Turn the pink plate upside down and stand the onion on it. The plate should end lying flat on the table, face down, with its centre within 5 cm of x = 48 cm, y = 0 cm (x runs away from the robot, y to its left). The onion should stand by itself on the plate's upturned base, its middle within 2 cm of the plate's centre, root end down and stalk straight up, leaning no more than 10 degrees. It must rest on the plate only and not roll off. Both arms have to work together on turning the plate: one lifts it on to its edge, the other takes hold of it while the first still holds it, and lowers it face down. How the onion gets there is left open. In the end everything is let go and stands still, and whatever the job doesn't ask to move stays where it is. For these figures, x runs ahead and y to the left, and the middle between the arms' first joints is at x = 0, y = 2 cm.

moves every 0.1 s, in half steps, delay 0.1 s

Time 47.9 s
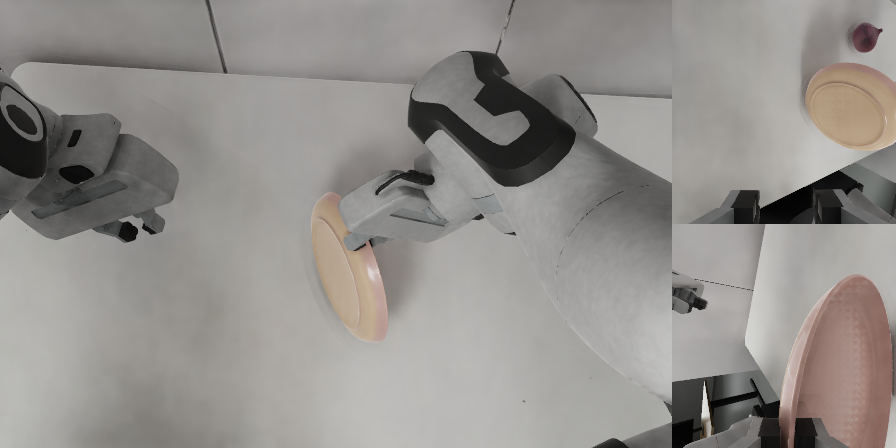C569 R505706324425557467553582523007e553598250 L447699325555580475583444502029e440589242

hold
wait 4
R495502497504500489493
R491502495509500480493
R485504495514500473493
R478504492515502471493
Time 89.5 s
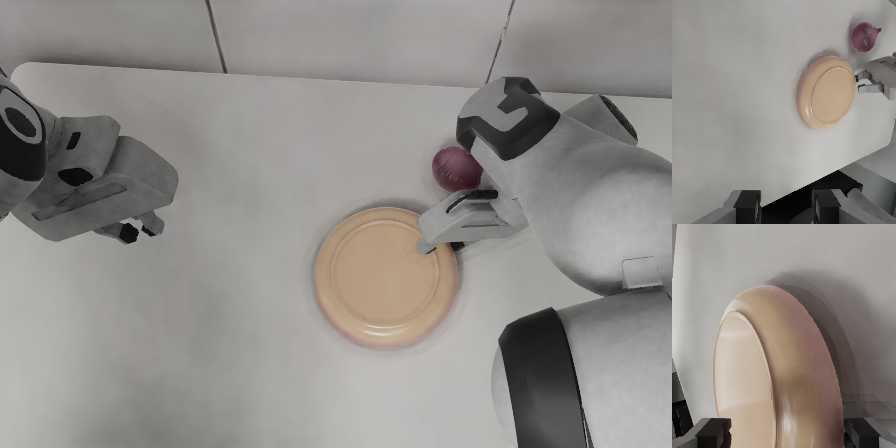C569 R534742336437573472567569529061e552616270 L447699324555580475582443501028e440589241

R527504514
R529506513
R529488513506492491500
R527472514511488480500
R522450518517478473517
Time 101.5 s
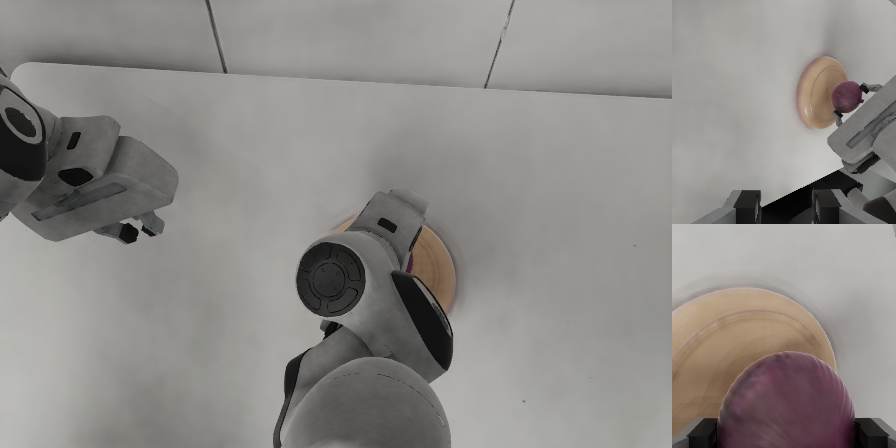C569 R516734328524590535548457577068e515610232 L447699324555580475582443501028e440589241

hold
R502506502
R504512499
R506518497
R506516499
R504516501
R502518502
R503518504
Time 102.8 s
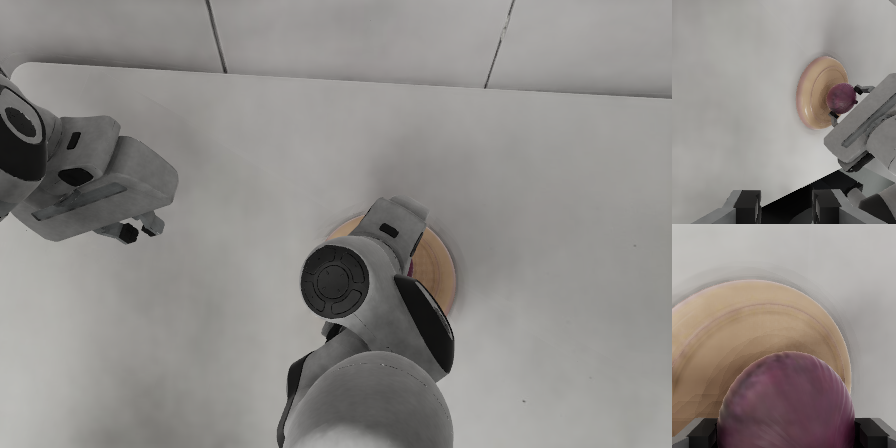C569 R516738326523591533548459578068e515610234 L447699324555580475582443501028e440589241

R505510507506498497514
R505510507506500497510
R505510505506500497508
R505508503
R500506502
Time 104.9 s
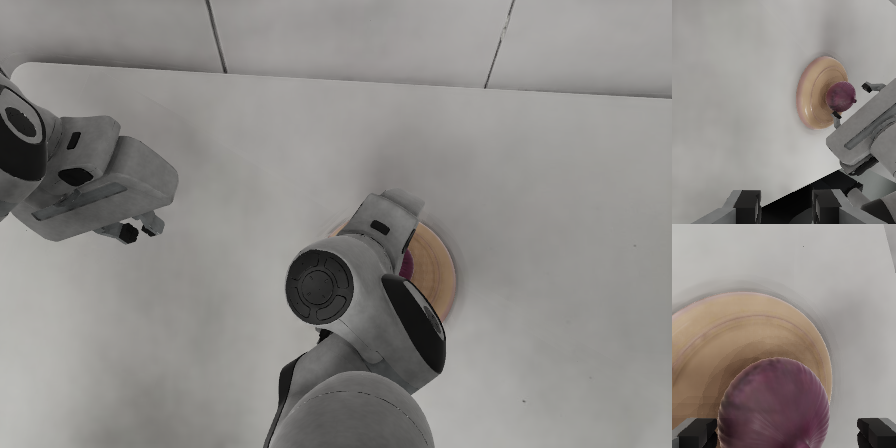C569 R514730328527589538547454575076e515608228 L447699324555580475582443501028e440589241

R549400481475504521500
R582402493464504529500
R602402500458504536500
R604418500458504538500
R596430501464502537500
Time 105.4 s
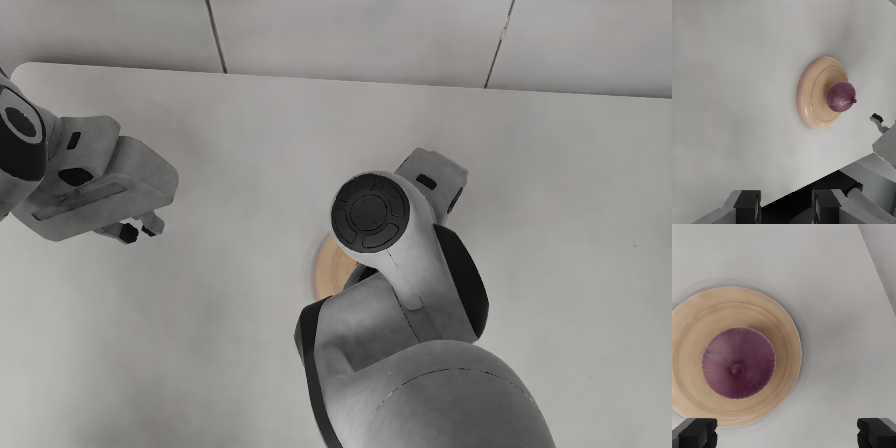C569 R528713329519596520559472576076e532596227 L447699324555580475582443501028e440589241

R580440504469500532500
R553456503480496524500
R543466502483496519500
R535476500486496515500
R533480500486496515500
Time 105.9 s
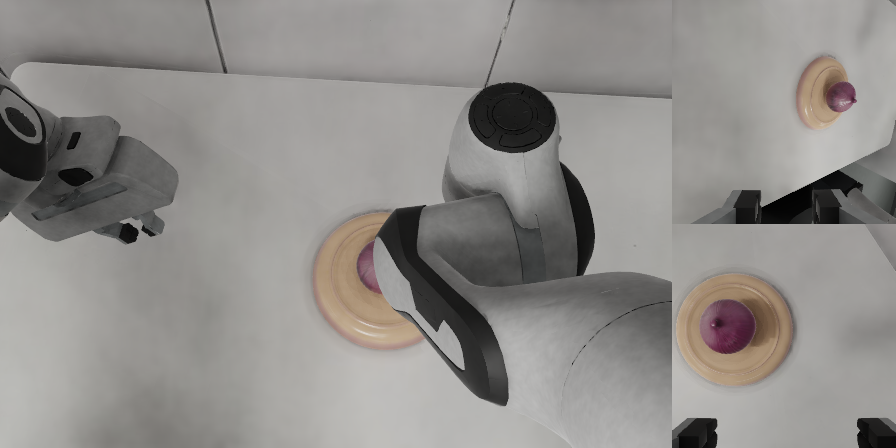C569 R541706331505600506564492577076e551590231 L447699324555580475582443501028e440589241

R531482503488498512500
R527482501490498512500
R523484502492496512500
R518484501494496511500
R518486501494496511500
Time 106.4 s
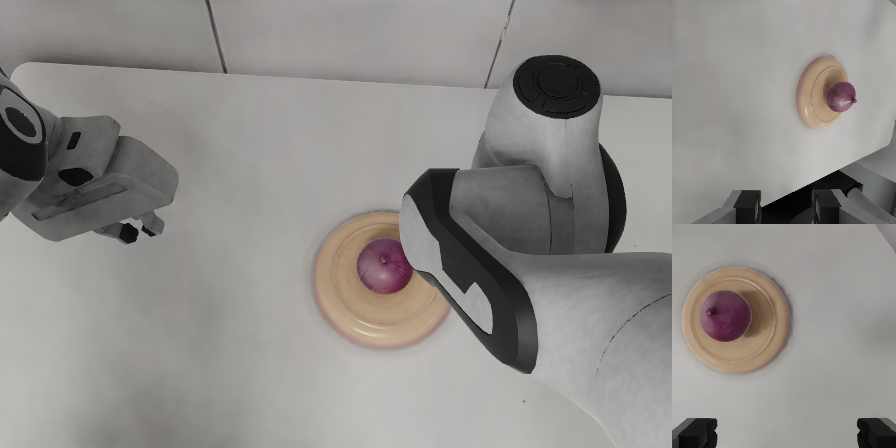C569 R546704332502600500565499576076e553590232 L447699324555580475582443501028e440589241

R518486499494496511500
R518486501494496511500
R514486500496496511500
R508488499497496509500
R504490497497494507500
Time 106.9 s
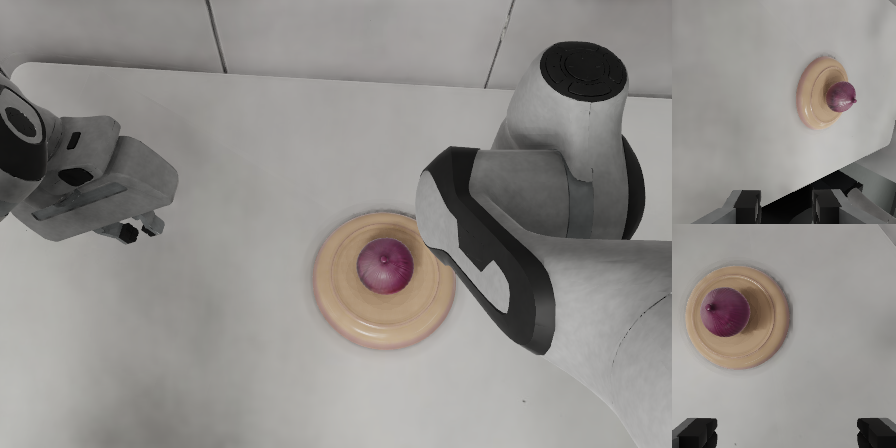C569 R549703332499600497566502575076e554590232 L447699324555580475582443501028e440589241

R501492496497494507500
R502492498499494506500
R504492497499494506500
R504494497499496506500
R502494498499498506500
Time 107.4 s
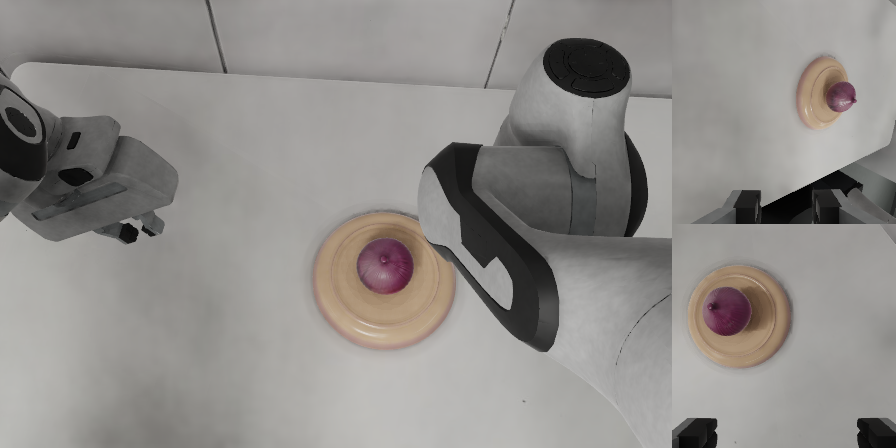C569 R549702332498600496565504576076e555589232 L447699324555580475582443501028e440589241

R500496498
hold
hold
R498504498
R500504498
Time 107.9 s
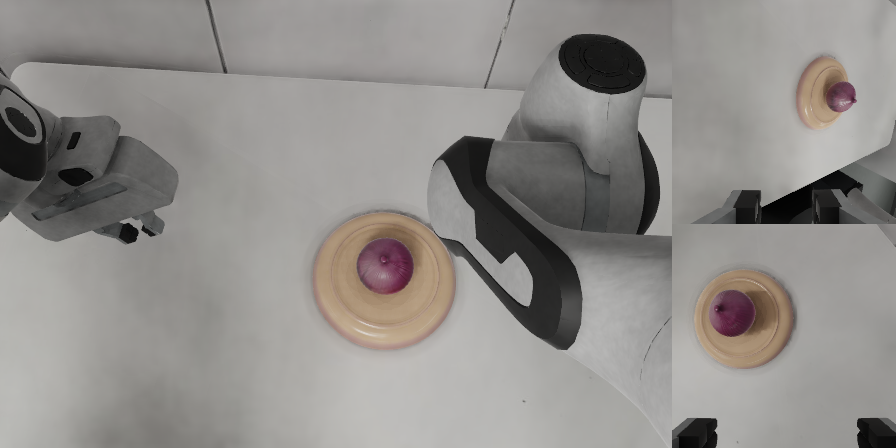C569 R549701332496600496564506577076e557589232 L447699324555580475582443501028e440589241

R502504498
R502504500
R502504500
R502504500
R502504500
R502504500
R502504500
R502504500
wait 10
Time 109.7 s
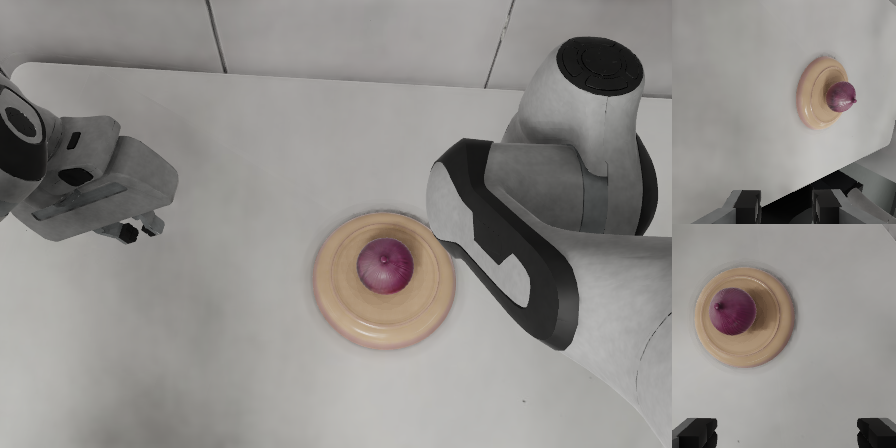C569 R549702332496600496564506576076e557589232 L447699324555580475582443501028e440589241

hold
hold
hold
hold
hold
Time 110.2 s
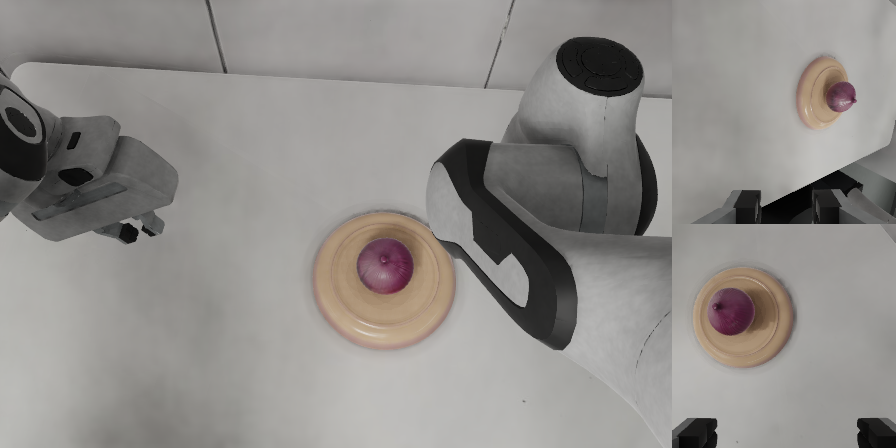C569 R549702332496600496564505576076e557589232 L447699324555580475582443501028e440589241

done
